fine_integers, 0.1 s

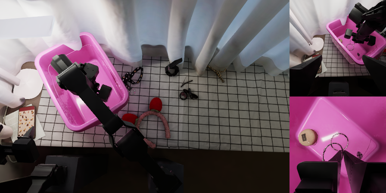R 351 110 116, 19 4 -98, -27 -96 -9, 3. L 153 231 339, 73 1 -68, 1 -100 0, 86. Camera 121 -125 859, 28 1 -96, 6 -100 0
35073,11005,11622,-30275,4346,-2872,309,15301,23097,33877,-28763,-208,-12597,8564

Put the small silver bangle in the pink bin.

35341,12137,5997,-30592,3335,-1450,0,15300,23101,33873,-28763,-211,-12593,8564
